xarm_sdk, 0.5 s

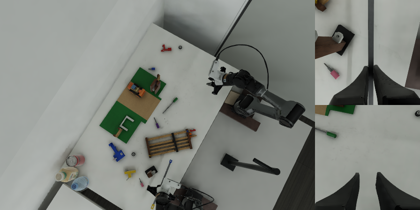R 223 -298 160, 46 7 -88, 14 -99 0, 23. L 175 294 78, 13 -19 -97, -99 -14 -10, 6. Camera 291 131 1440, 8 -14 -99, -86 -50 0
right.set_servo_cartesian([223.3, -297.8, 159.5, -180.0, -27.9, 8.1])
right.set_gripper_position(219)
left.set_servo_cartesian([175.1, 294.4, 78.2, -173.9, -11.7, -83.4])
left.set_gripper_position(62)

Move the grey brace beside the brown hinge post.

right.set_servo_cartesian([223.2, -297.8, 159.4, -180.0, -27.9, 8.1])
right.set_gripper_position(212)
left.set_servo_cartesian([163.1, 295.8, 35.2, -180.0, -14.5, -80.9])
left.set_gripper_position(0)
